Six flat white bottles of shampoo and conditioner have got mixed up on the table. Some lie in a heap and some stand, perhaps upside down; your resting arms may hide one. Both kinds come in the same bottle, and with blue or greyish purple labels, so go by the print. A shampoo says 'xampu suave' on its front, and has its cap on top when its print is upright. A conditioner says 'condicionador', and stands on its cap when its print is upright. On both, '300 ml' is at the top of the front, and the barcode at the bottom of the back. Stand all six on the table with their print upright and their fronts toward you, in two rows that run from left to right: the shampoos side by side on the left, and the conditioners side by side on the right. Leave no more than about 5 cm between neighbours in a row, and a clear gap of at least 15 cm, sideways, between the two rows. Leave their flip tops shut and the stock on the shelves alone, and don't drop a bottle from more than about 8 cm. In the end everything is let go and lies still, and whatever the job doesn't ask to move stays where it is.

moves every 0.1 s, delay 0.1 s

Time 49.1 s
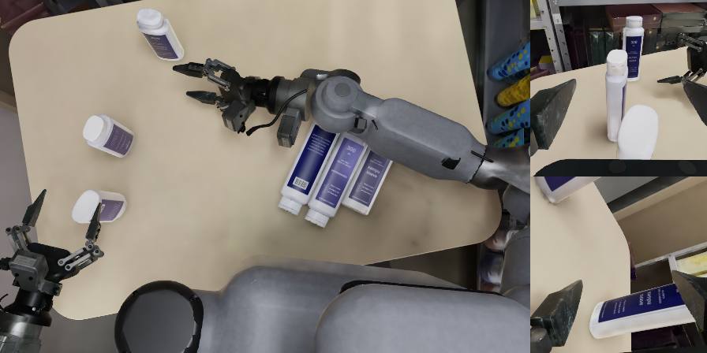C586 R463737312406524523483407531079e616708257 L429702259525527593597499475089e454624136

R488496480524497493500 L497497501
R488494480524498494500
R486493479524497494500 Le512517494
R486495477524497494500 Le514521493
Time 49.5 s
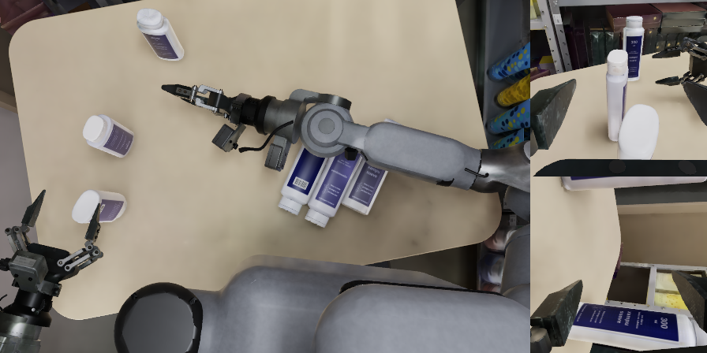C586 R459735306408525530473404496079e616707259 L429702260524526593597499475089e458630133

R487495479525497494500
R487497478524497494500
R487497479524497494500
R486497478524497494500
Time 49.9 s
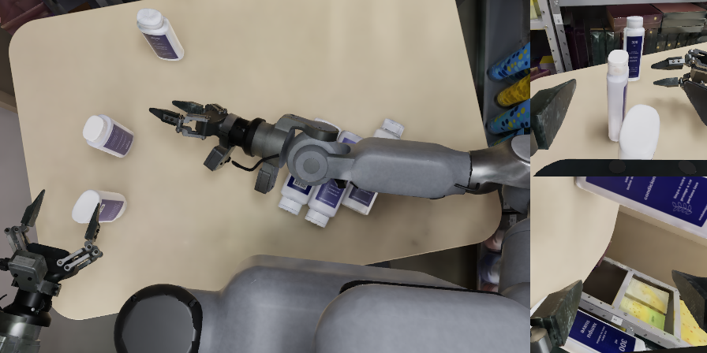C586 R455734299409521536464415460079e613705262 L429702260524526593597499475089e460633132

R487498479524497494500e487502505
R487499479524497494500e486504503
R488500480524498495500
R487501478524497495500
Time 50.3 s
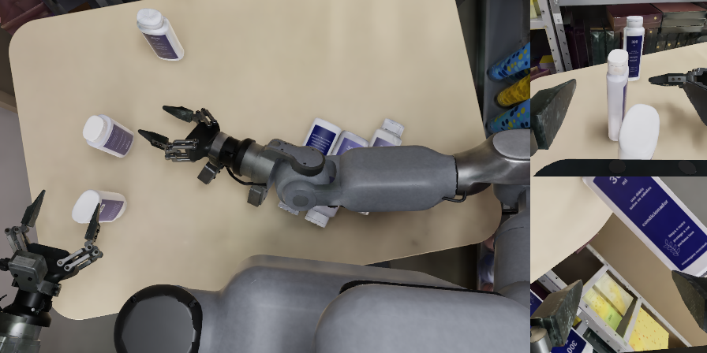C586 R450732292410515541459440431079e608705265 L429702260524526593597499475089e461634132

R487503480524497494500
R488502483524498495500 Le504504499
R487502483524498495500e485510496 Le504504499
R488504485521498495500e488514492
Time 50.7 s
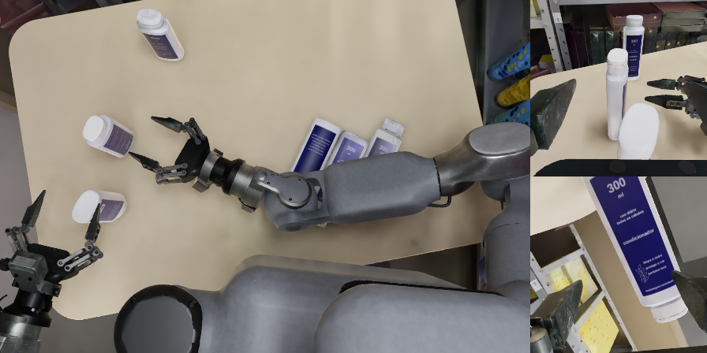C586 R445732285409506542458473413079e601705268 L429702259524526593597499475089e461635131

R490505488517500497500
R493503491513500498500
R494504491510499498500
R496503496505500499500e498508492
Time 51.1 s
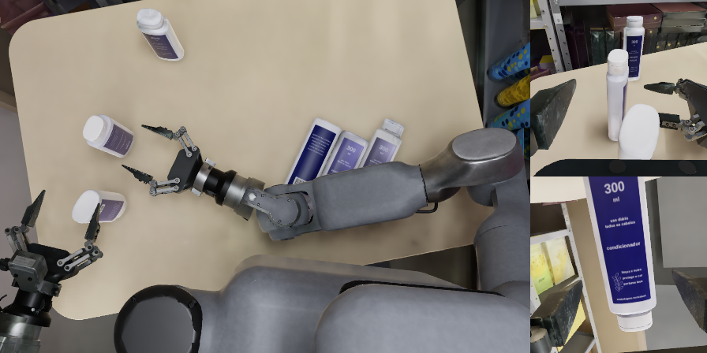C586 R442733281409500542458496409079e597709266 L429702260524526593597499475089e461635131

R498503499e501508492
hold
hold
hold
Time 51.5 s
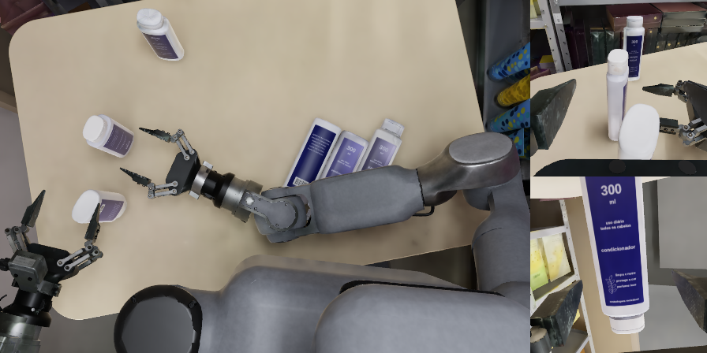C586 R441733280409499542458499409079e596710264 L429702260524526593597499475089e461635131

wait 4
R491500504
R482501509500501499500
R481499509
R485498506e489513488
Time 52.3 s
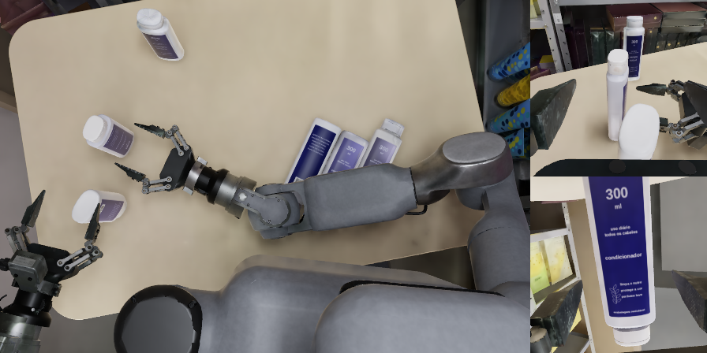C586 R437734282409500543457500409079e593711264 L429702260524526593597499475089e461635131

R489500505500501500500e493516485
R491500506
R490498504
R489498504500501500500
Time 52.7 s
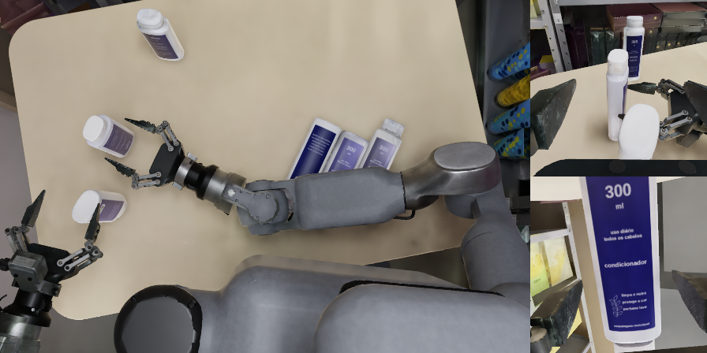C586 R433735285410500543457500410079e590715261 L429702260524526593597499475089e461635131

R489499504e491511489
R489499503e492512486
R494499503499501501460
R497498501500501501460
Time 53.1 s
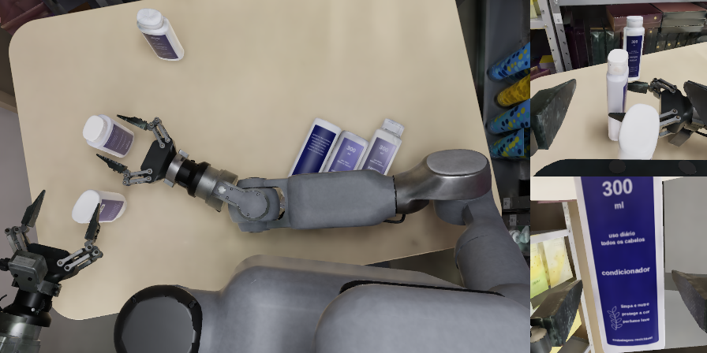C586 R430735286410501544456500410075e587718258 L429702260524526593597499475089e461636131

R499498499500500500460
R499498499500500500460
R499498499500500500460
R499498499500500500460
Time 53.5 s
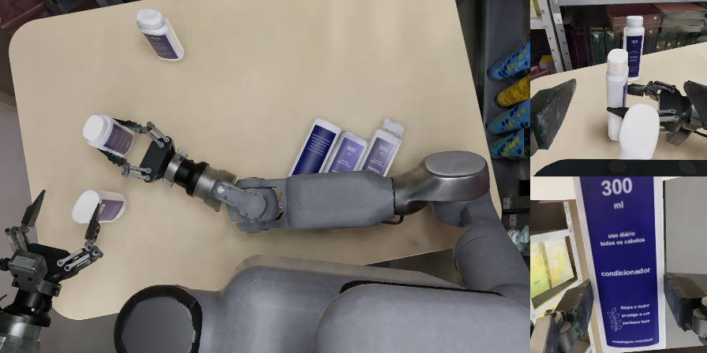C586 R429735287411501545455500411058e587718258 L429702260524526593597499475089e461636131

R499498499
R499498499
R499499499
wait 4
R500489500
R500480500
